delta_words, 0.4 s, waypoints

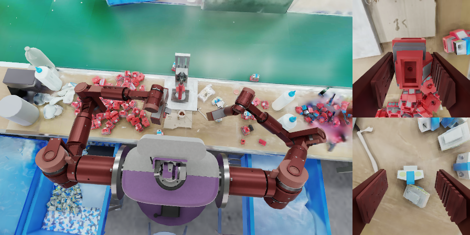R 239 1093 399, -10 95 29, 95 0 31, 51. L -68 1051 376, 0 100 0, -24 0 -97, 36. Camera 1148, 1 95 32, 100 -1 0

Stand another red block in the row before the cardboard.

R close 1 L right 30 down 20 near 32 cw 25 close 13
